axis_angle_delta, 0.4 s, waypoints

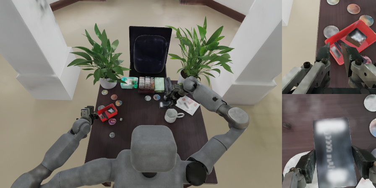R 535 -153 124, -1 41 -91, 100 6 2, 57. L 427 373 169, 71 1 -70, 1 -100 0, 19. Camera -154 47 1286, 56 0 -83, 3 -100 2

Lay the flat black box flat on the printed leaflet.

right position: 7.4 -13.7 -4.1; rotation: 0.00 -0.01 -1.00 23.6; gripper: 1.5
left rotation: 0.91 0.31 0.27 0.1; gripper: 1.9
